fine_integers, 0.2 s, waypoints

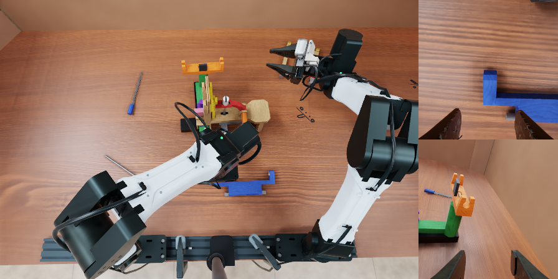R 501 -151 171, 29 95 -8, 92 -25 31, 38. L 196 9 70, 1 0 -100, 3 -100 0, 43. Camera 62 30 787, 31 0 -95, -1 -100 0
50072,-15098,17146,-13565,-13837,-15805,3772,19639,902,6977,31389,530,122,4321

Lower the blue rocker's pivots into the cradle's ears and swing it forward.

50069,-15096,17156,-13545,-13803,-15711,3780,19459,824,3772,31386,595,196,3956
